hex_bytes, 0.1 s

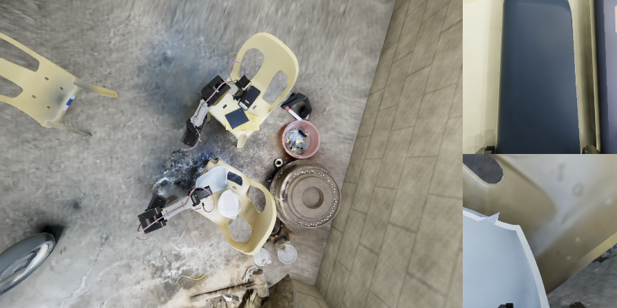R -225 1403 -176, -9 99 5, -97 -8 -21, 22. L 65 1490 509, 23 94 24, 75 -1 -66, 35. Camera 1494, 0 100 5, 100 0 0

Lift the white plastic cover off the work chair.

800800800800800800FFF80581C8027E28137FAFFF
